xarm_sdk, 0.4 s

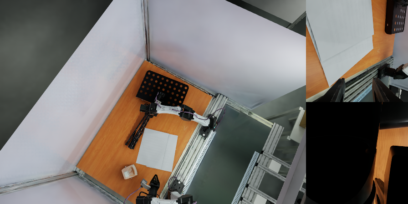R 473 -179 33, 11 -17 -98, -99 -3 -11, 34. L 190 267 167, 28 -77 -57, 4 -59 81, 30. Camera 284 131 1734, 13 -21 -97, -86 -51 0
right.set_servo_cartesian([473.0, -178.7, 33.5, -173.6, -10.0, -89.4])
right.set_gripper_position(310)
left.set_servo_cartesian([190.3, 266.5, 166.7, 125.3, -7.5, 14.6])
left.set_gripper_position(277)

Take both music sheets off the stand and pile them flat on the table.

right.set_servo_cartesian([476.2, -156.9, 102.2, -169.3, -6.8, -89.0])
right.set_gripper_position(309)
left.set_servo_cartesian([190.2, 266.3, 166.9, 125.2, -7.4, 14.6])
left.set_gripper_position(281)
